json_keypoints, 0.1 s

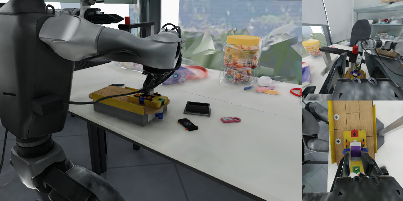R 260 -135 98, -4 50 -87, 100 8 1, 23. L 240 -30 302, 38 -93 1, -93 -38 2, 41. Camera -289 -607 359, 71 59 -38, 64 -77 0
{"right": {"points": [264.4, -195.0, 201.9, 238.6, -137.3, 97.6, 281.8, -133.7, 97.9]}, "left": {"points": [194.8, 81.2, 301.1, 212.0, -41.4, 302.5, 268.4, -18.3, 301.5]}}

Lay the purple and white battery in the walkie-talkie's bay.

{"right": {"points": [264.2, -197.1, 195.8, 251.3, -137.6, 91.9, 271.2, -135.9, 92.4]}, "left": {"points": [194.8, 81.2, 301.1, 211.6, -41.6, 302.7, 269.1, -18.0, 301.7]}}
